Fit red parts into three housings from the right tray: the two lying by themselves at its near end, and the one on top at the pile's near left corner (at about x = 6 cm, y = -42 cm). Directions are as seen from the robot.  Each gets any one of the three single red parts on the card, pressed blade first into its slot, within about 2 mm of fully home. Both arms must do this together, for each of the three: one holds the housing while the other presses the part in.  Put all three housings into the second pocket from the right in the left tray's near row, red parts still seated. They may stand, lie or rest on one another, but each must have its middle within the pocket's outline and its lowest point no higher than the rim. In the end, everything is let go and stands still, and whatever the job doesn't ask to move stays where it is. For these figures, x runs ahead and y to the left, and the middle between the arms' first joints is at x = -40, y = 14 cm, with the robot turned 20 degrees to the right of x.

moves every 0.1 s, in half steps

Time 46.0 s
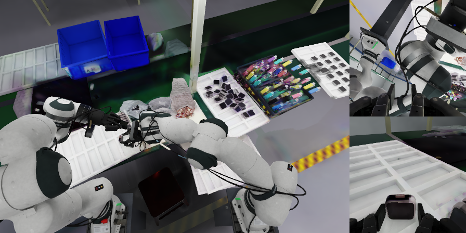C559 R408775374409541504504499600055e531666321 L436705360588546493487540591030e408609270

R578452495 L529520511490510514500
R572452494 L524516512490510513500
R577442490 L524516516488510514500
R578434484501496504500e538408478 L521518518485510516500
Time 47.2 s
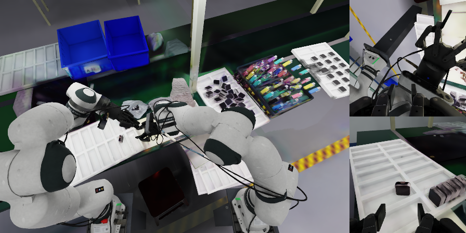C559 R437756375413549501499497600055e546638316 L449713365576561477490546588030e408609279

R597470502502494486500 L525524522488510522500
R581474503502496490500 L519520519489508518500
R582476507502496490500 L521520520491508519500
R588480508502496488500 L521522522491510521500
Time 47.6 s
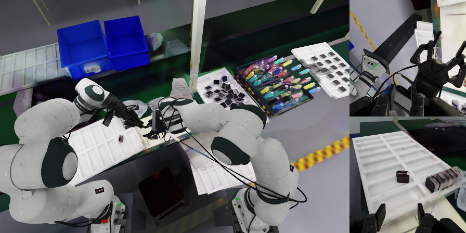C559 R449754377417555500496495600055e551633314 L454716367570565473491547588030e408610282

R595484512502494486500 L525526522490510523500
R578486509502496490500 L519520519491508519500
R579486511502496490500 L523520522491508519500
R582488509502496488500 L522524524492508521500
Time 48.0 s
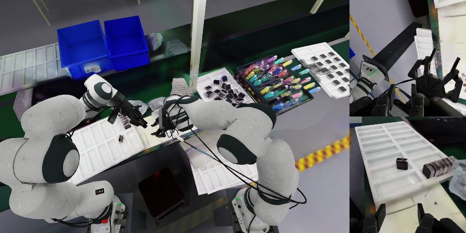C559 R461754379421561499493494600055e556629314 L458719368564570468491548588030e408610286

R591490513502494486500 L526526527494508523500
R573488510502496490500 L520522524495508519500
R575486510502496490500 L522522524495508519494
R581486511502496490500 L522524526494508521494
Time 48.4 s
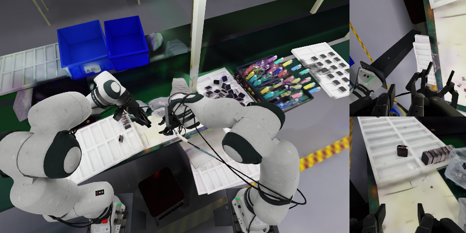C559 R473755382426567498490493599055e560626313 L463722370557575465492547588026e409611291

R591488513502494486500 L528528529496508524495
R573486510502496490500 L522522526497506520500
R575486510502496490500 L526524527497506520500
R577488511502496490500 L524526526496506522500
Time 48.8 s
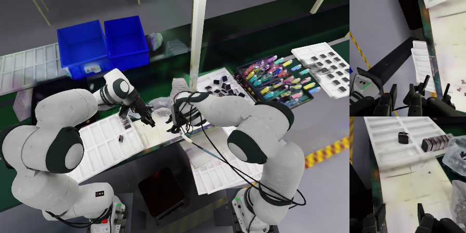C559 R485755385432573497487492599055e564623312 L467725372549579463492546588024e409613295

R589490513502494488500 L528528529498508524500
R571488510502496490500 L524524528499506520500
R573486510502496490500 L526524529501506520500
R575486510502496490500 L527528531501506520500
